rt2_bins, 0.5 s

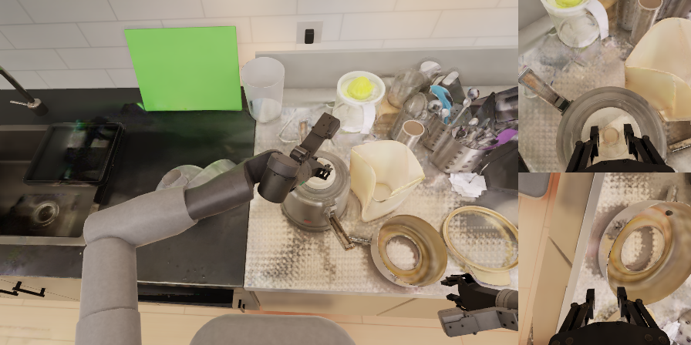R 253 -382 114, 34 27 -90, 85 31 42, 28. L 530 -84 226, 57 -42 -70, -59 -81 0, 32. Camera 99 3 911, 50 9 -86, 5 -100 -7

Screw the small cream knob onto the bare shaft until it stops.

0 128 128 128 128 128 128 155 129 129 128 128 129 129 255
